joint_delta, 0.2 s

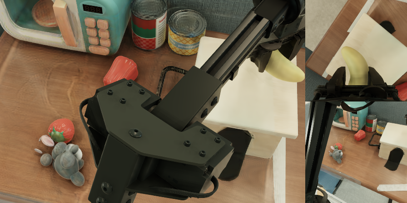R joints -22 31 -32 4 89 -62, 395 -148 150, 2 -1 -100, -66 75 -2, 39. Camera 16 -90 579, 52 15 -84, 28 -96 0

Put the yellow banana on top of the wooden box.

R491519527508460482478
